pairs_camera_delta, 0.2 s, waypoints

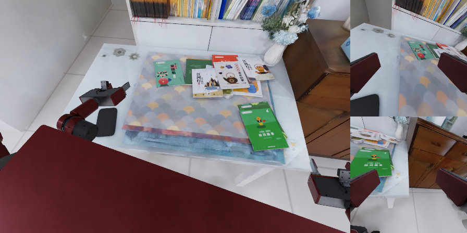R 533 168 573, 31 -53 79, 93 2 -35, 92. L -255 -137 748, 30 -55 78, 93 1 -36, 92. Base. Head 19 57. Camera 725, 0 -54 -84

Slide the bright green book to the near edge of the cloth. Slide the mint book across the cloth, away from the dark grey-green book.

R: position x=+0 y=+0 z=+0 rotation rx=+0.0 ry=+0.0 rz=+0.0 | L: position x=+0 y=+0 z=+0 | base forward=+9 left=+4 turn_left=-0.5
